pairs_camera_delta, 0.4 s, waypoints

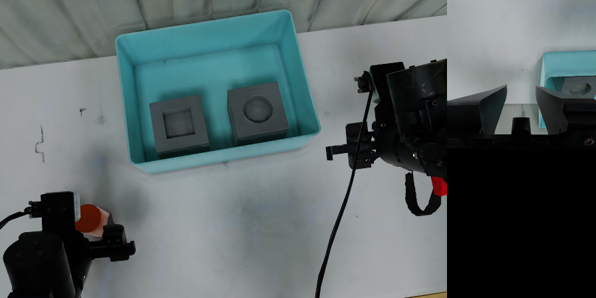R 215 -12 614, -4 -7 100, -99 13 -3, 38. L -216 116 661, -5 -43 90, -100 8 -2, 73. Camera 760, 0 -28 -96

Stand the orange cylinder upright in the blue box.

R: position x=+1 y=+1 z=+2 rotation rx=-0.2 ry=+0.8 rz=-0.4 | L: position x=-1 y=+3 z=+25 rotation rx=+1.9 ry=-0.4 rz=+0.1 grip=-3
